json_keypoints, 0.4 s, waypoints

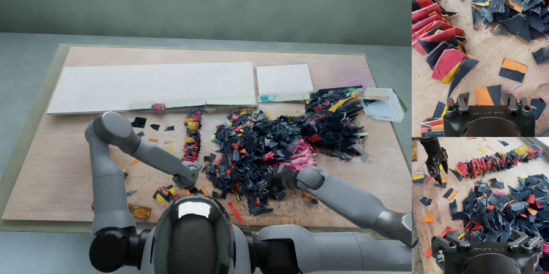R 315 -255 168, 26 52 -82, 90 -43 1, 101. L 285 57 25, 0 -1 -100, -59 -81 0, 64. Camera -15 -10 1230, 46 -1 -89, 2 -100 2
{"right": {"points": [284.1, -316.6, 265.7, 260.2, -228.6, 166.9, 369.5, -280.9, 168.2]}, "left": {"points": [284.7, 57.9, 145.2, 260.0, 23.4, 25.4, 309.7, 91.1, 25.0]}}

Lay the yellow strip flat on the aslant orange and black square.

{"right": {"points": [284.0, -316.7, 265.6, 260.1, -228.5, 166.9, 369.5, -281.0, 168.1]}, "left": {"points": [310.6, 142.9, 170.7, 283.8, 114.9, 50.7, 337.2, 170.7, 50.6]}}
